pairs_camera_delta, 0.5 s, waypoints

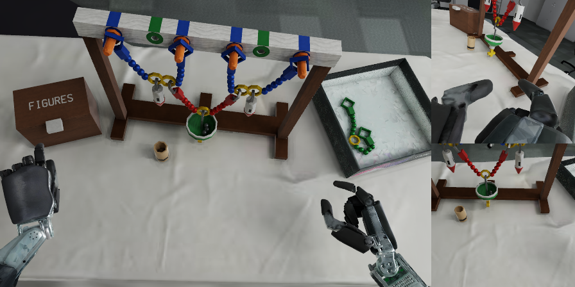R 220 98 642, -74 -53 41, 62 -78 12, 34, tips 9 14 127, 9 77 144, -2 35 87, -18 32 83, -36 29 82. L -330 24 647, -21 -66 72, -1 -73 -68, 33, tips -7 7 126, -5 70 144, 4 33 85, 21 31 80, 37 31 78. Camera 757, 7 -40 -91

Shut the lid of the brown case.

R: position x=+0 y=+0 z=+0 grip=+6 thumb thumb_x=+0 thumb_y=+1 thumb_z=+0 index index_x=+0 index_y=-1 index_z=+0 little little_x=+0 little_y=+0 little_z=+0 | L: position x=+0 y=+2 z=-9 rotation rx=+0.0 ry=+0.1 rz=+0.0 grip=+7 thumb thumb_x=+0 thumb_y=+0 thumb_z=+0 middle middle_x=+0 middle_y=+0 middle_z=+0 little little_x=+0 little_y=+0 little_z=+0
